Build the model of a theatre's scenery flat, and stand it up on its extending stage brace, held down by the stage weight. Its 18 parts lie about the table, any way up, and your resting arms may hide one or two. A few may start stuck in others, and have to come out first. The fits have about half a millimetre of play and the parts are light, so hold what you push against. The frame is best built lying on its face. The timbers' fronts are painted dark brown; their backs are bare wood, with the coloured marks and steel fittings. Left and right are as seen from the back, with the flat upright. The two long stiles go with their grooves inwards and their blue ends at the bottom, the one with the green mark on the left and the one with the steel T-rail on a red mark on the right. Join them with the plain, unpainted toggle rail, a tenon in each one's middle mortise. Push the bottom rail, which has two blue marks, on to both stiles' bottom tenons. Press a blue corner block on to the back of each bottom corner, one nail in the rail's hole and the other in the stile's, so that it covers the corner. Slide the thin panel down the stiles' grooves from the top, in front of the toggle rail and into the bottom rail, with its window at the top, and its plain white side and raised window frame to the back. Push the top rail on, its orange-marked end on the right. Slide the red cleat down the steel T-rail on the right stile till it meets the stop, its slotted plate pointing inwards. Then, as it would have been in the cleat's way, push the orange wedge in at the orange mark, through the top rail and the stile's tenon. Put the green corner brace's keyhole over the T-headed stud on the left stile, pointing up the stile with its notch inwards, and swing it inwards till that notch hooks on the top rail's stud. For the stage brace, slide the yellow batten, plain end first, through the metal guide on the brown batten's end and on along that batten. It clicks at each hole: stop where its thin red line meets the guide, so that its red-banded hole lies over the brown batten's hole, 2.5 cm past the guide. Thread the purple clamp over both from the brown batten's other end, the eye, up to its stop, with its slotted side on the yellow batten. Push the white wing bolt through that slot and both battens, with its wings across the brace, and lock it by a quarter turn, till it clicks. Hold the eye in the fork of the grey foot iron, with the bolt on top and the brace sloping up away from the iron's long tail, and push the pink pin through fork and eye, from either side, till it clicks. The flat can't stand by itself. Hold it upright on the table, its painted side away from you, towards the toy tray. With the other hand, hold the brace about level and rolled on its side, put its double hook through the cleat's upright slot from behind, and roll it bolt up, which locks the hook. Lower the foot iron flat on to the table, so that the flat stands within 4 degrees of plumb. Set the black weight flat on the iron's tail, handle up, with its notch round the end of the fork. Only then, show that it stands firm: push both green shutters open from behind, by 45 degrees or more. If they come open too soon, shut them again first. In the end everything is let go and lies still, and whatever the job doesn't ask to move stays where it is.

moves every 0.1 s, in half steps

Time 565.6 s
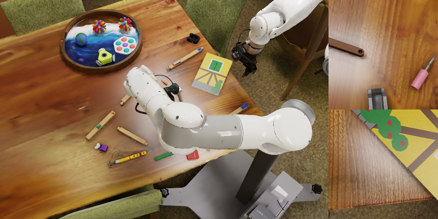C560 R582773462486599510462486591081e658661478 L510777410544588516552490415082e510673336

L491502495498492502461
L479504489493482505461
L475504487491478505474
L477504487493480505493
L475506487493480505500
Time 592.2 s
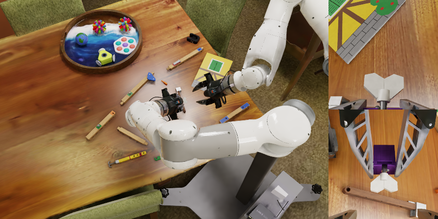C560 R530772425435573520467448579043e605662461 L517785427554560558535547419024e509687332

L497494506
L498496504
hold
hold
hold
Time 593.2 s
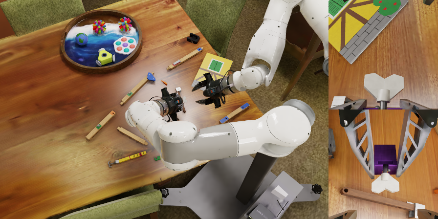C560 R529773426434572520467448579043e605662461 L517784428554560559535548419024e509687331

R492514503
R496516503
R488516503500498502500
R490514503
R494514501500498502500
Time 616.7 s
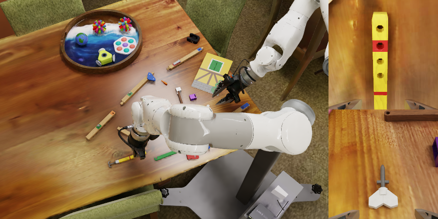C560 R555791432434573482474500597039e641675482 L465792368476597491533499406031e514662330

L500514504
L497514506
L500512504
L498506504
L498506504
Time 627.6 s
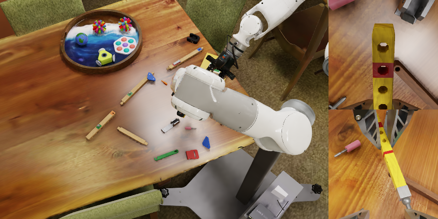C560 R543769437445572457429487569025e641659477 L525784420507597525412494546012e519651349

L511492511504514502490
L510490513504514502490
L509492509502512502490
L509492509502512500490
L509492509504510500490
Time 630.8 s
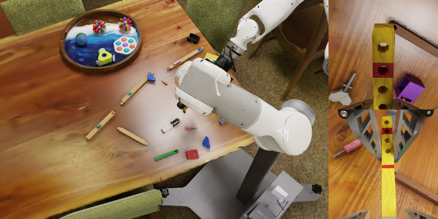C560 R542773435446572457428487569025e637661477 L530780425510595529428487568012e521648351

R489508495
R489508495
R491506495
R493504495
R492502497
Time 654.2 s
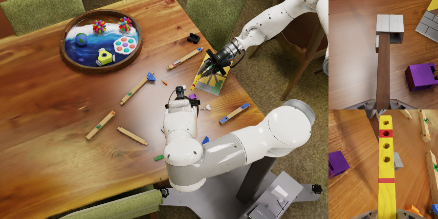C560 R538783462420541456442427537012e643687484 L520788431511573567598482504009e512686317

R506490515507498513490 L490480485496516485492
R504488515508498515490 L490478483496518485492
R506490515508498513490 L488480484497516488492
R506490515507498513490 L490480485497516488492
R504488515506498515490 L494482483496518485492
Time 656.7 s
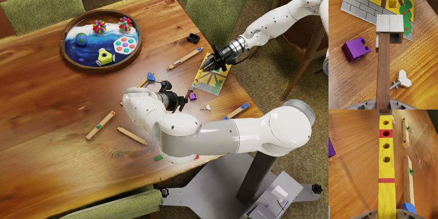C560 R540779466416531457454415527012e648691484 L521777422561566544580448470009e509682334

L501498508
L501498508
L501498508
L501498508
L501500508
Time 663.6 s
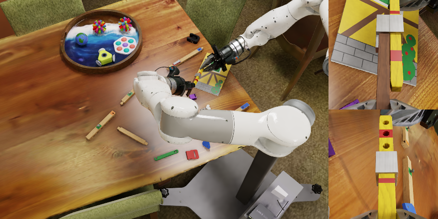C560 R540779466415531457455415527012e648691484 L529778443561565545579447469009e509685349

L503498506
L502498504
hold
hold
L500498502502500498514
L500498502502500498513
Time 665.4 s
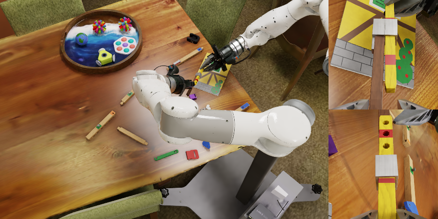C560 R541780467416532457454415527012e648691484 L529776443561565546579447469021e509685349

R495500511 L485476488
R494500513 L485476488
R495498509 L491486493
R495500511 L499486494495496505500
R494500515 L503478490491492511500
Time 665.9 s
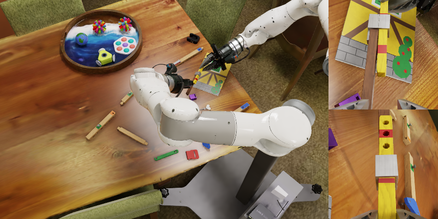C560 R540781469416532456454416527012e647692484 L526771440558568545581449472021e509681345

R493502521 L503468494491490511500
R494500515 L505478495493494507500
R494502519 L509492493488490513527
R491502525 L513502493481482522527
R490504533 L523502495481482524516
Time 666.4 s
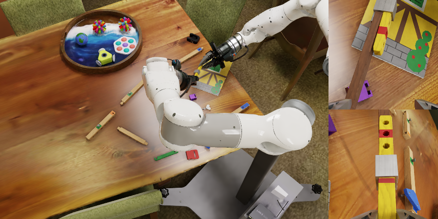C560 R540782473416532456454416527012e645694483 L526769439544579542590458487045e509674339

R490504533 L525504495483482524500
R490496529 L523512495485482524500
R491486527 L523514495485482522500
R494488517 L519508496490490513500e507470523
R494486517 L514508498493494509500e509468527
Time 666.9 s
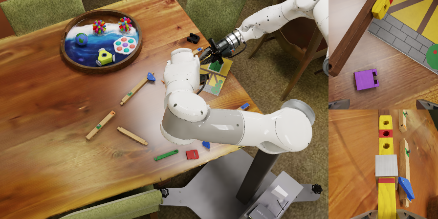C560 R538781479416532456454416527012e642696483 L531772438520591536597476507047e511668342

R494484517 L505516495490490513500
R494486519 L509514493493492511500
R494488517 L506506497497496506500
R494488515 L504506498498498504500
R494486517 L502504500498498504500
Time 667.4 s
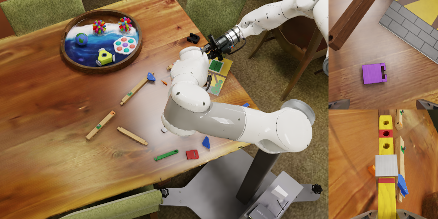C560 R538779483416532456454416527012e642695483 L532774437511594533598484513047e512665346

R494490513
R495492507 L502502500498496502500
R496496502 L502506498498496504500
R498496502 L504506498498498504500
R498496502 L504506498498496504500
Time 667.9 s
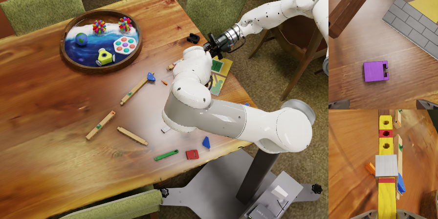C560 R537778484416532457454415527012e641695483 L532775437507595531598487517047e513664348

R498496502 L504506498498496504500
R498496502 L504506498498496504500
L502506498498496504500e506488515
L504506498498498504500
L502506498498498504500
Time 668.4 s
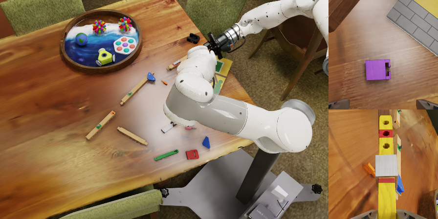C560 R537778484416531457454415527012e641695483 L533777437503596529598491520047e514662351

L502506498498496504500
L502506498
L504508498498498504500
L502506498
L506506497
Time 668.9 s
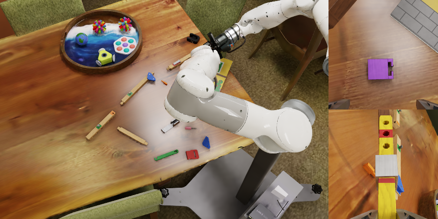C560 R537778484416531457454415527012e641695483 L533778437499596528597494522047e514661354

L502506498500498502500
L502506496
L504508497498498502500
L504508497
L504506498498498502500
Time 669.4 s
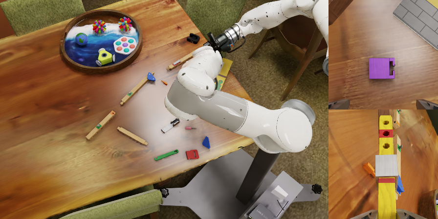C560 R537778484416531457454415527012e641695483 L533779436497596528597497524047e515661355

Re508508501 L504506498
Re508508501 L504506498498498502500
L504506498
L504506498498498502500
L504506498
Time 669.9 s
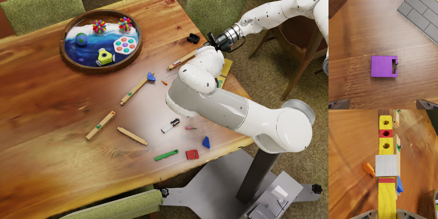C560 R537777484415531457455415527012e642696483 L533780436494596526597499526047e515661357

L506506499
L504504500
hold
hold
hold
L500510504
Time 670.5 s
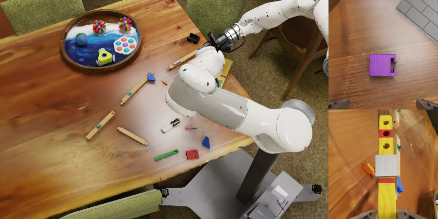C560 R537778484416531457455415527012e643696483 L534781436494596526597499526047e515662358

L499520510
L499524512
L497524510
L497524510
L497526510500498500500
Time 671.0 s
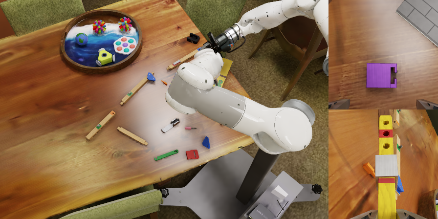C560 R537778484416531457454415527012e643696483 L533787439494596526597499526047e515665362

L497526510
L495526509
L497516506
L498514504
L497518506
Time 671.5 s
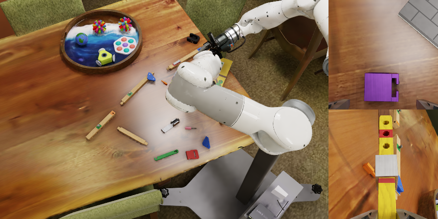C560 R537778484416531457454415527012e643696483 L533792441494596526596499526047e515668365

L497518506
L497514506
L497514506
L498512504
L498510502
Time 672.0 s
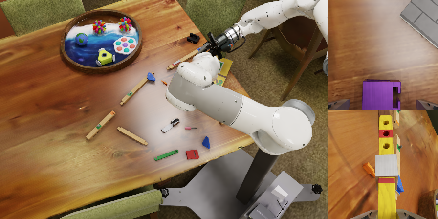C560 R537778484416531457454415527012e643696483 L532795442494596526596499526047e515671367

L498508502500500502500
L500508500
L498508500
L498508502
L498508502
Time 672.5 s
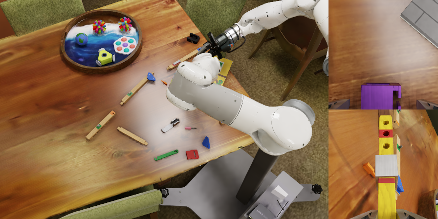C560 R537778484416531457454415527012e643696483 L532797443493596526596500526047e516672369

L498508502
L498508502
L500508502
L500508502
L498508502
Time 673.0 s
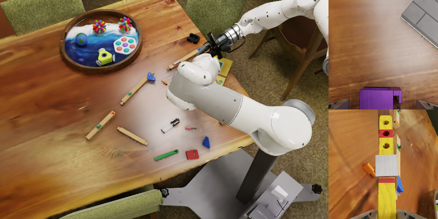C560 R537778484416531457454415527012e643696483 L532798443493596526596500526047e516673370

L498508502
L498508500
L500508500
L500508500
L500508502
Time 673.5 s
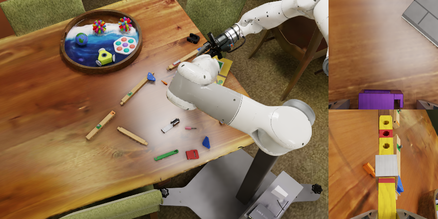C560 R537778484416531457454415527012e643696483 L532800443493596526596500526047e516674370

L498508502
L498508502
L498508502
L500508500
L500508500
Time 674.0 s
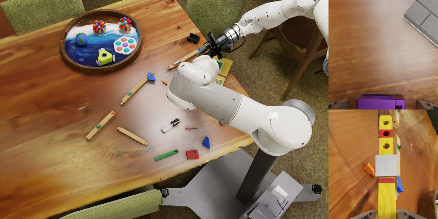C560 R537778484416531457454415527012e643696483 L532801444493596526596500526047e516675371

L500504500
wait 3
L498502500
hold
L498502498498500500460
L498502498498500500460
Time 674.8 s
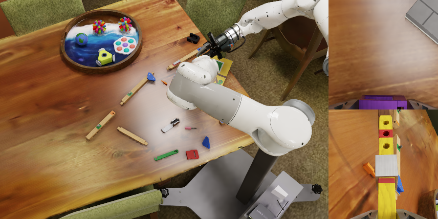C560 R537778484416531457454415527012e643696483 L532802444493597525597500526032e516675371

L500500500500498500466
L500500500500500500470
L500500498500500500470
L500500498500500500470
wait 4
R504500498 L500488498
R507500495504498502490 L500476498500502498490
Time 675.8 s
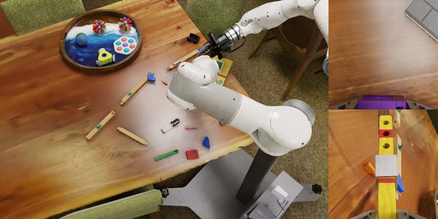C560 R538778484416532457454415526012e643696483 L532801443494597525596500526031e516675371

R509500493 L498468502
R507496495504500502490 L500466504500502498490
R507498495504500502490 L503466504
R505496495 L501476506
R509498493503498504490 L502482496501512492490
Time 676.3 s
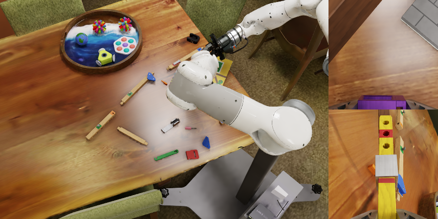C560 R540778483415532457456413523012e646695483 L533795442497597524597497523031e515671367

R513496492505496505490 L504480484502522486490
R513496490505498505490 L496480485501520488490
R513496490505498505490 L498484482501520488490
R514496488505496505490 L498482482502524486490
R511496491505498505490 L494484483501520488490
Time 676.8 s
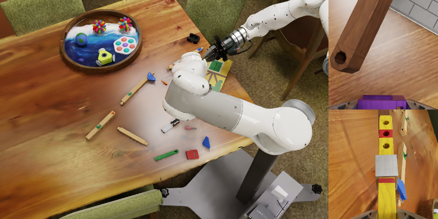C560 R544778481416532457458411517012e650694484 L534791437514596524599485502031e513670359

R507494493 L496482485503518488490
R507494495504498502490 L498482482504522486490
R505496495 L494484483504520486490
R502498496 L494486485503518488490
R502498496 L496486485505516489490e501492492
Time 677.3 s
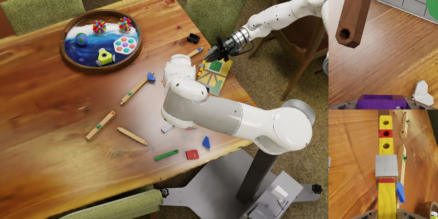C560 R545778479416531457459410514012e652694484 L535787432531592522595472483031e512670354

R502498498502500502490 L495484487505516489490
R502498498 L493490487503512492490
R502498496 L495488491503512492490
R504498497e494492501 L499486492505514491490
R504498497502498502490e492492501 L497488496505514493490
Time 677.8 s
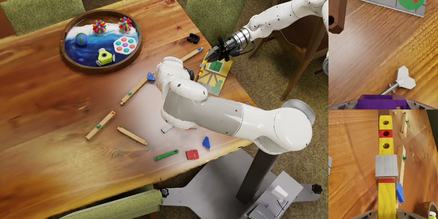C560 R546778479415531457460409513012e652693484 L536784429542588521589465470031e512669353

R503500494 L496494502502508496490
R504500497502498502490 L499498508
R504498497 L501498508
R506500497502500500490 L503496508
R507500495504500500490 L503496510
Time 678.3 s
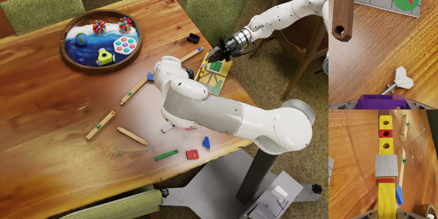C560 R547778479415531457461408511012e653693484 L536783429544588520587464467031e512669354

R507500495 L503496510
R507500495502498502490 L501498510
R507500495 L501498512
R506500497502500502490 L501498512
R504498497 L501496512
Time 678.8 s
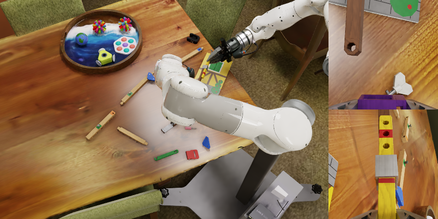C560 R549778478415531457462408508012e654692484 L536783431544588520587464467031e512669355

R502498496 L501498508
R502498496502498500490 L501498508
R504498497 L501498508
R504498498502500502490 L501498508
R504500497 L499498508
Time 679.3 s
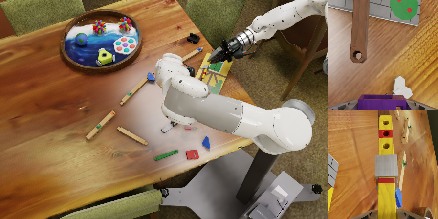C560 R550777477415531457463407507012e655692484 L537783432544588520587464467031e512669356

R505500495 L499498508
R505500495502498500490 L501496510
R504500497e494494501 L503496508
R504498498 L501496508
R502500496502500502490 L501498508
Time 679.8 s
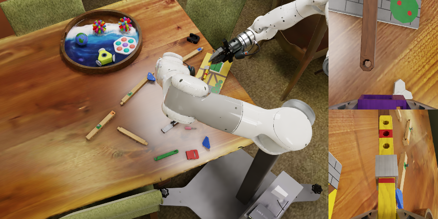C560 R551778477415531457463407505012e655691484 L537783433544588520587464467031e512669357

L501498510
L501498510
L501498510
L501498506
L500498504
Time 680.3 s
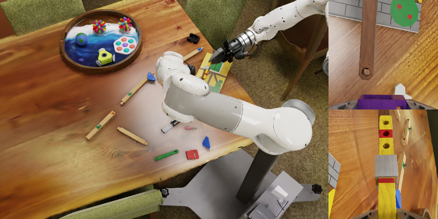C560 R551778476415531457464407504012e655691484 L537783434544588520587464467031e513670358

L500498504
L500498504
L500498504
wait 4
L500500502502502498490
L500502504
L498502504502502500490
L499502506504504500490
L499502506
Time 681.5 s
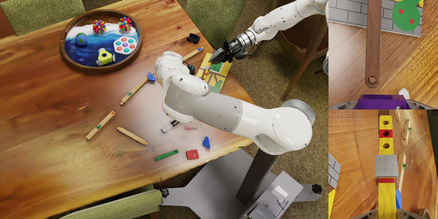C560 R551778476415531457464407505012e655691484 L537783435544587521587465465031e512670358

L502502504502502498490
L501502506504504498490
L499502506
hold
hold
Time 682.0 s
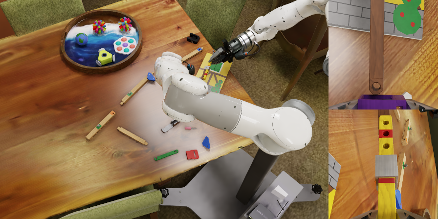C560 R551778476415531457464407505012e655691484 L537784437545587522586465463031e512671359

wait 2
L502500500
L502500502
L503500504
L503498506
L503498506
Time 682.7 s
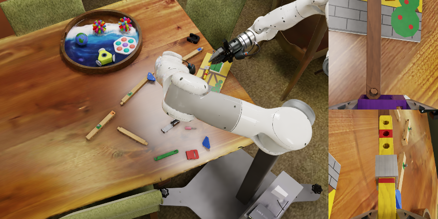C560 R551778476415531457464407505012e655691484 L537784437545587522586465463031e513671360

L501500506
L501500506
L501500506
L501498506
L502500504
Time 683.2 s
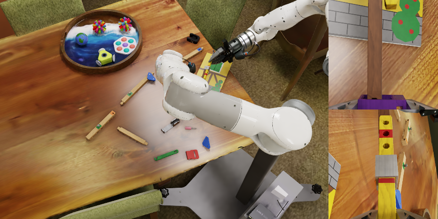C560 R551778476415531457464407505012e655691484 L538783439545587522586465463031e513671361

L502500504
L503500504
L502498504
hold
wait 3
L501500506
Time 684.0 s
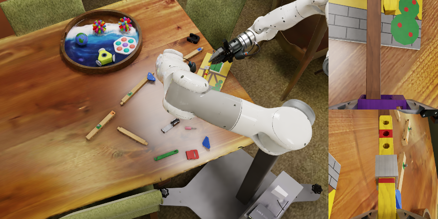C560 R551778476415531457464407505012e655691484 L538783440545587522586465463031e513671361

L505498513
L506498515
L506498515
L505500513
L505500513
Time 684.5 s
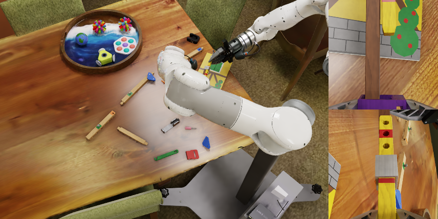C560 R551778476415531457464407505012e655691484 L540783443545587522586465463031e514672364

L505500513
L506498515
L503498508
L501500506
L502500504
